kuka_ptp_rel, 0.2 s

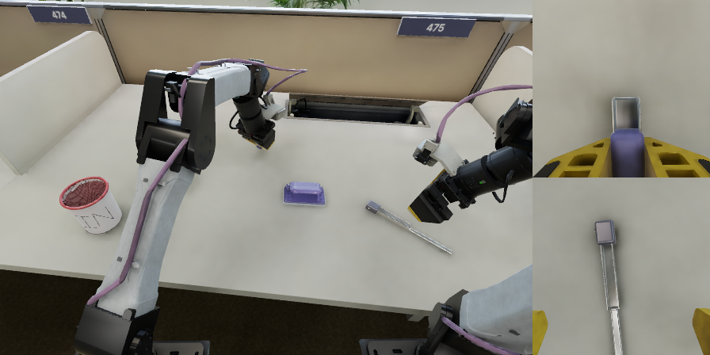R joints -30 85 54 -52 -28 -69, 272 -296 95, 35 34 -87, 67 -75 -3, 94. L joints -18 145 130 -56 7 19, 529 38 39, 26 -22 -94, -62 -79 1, 18. Camera -89 33 505, 72 -1 -70, -1 -100 0

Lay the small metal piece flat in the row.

R: GRIP(94.4)
L: PTP_REL {A1 -0.07, A2 0.12, A3 0.31, A4 -0.13, A5 -0.37, A6 0.05}
L: GRIP(13.1)
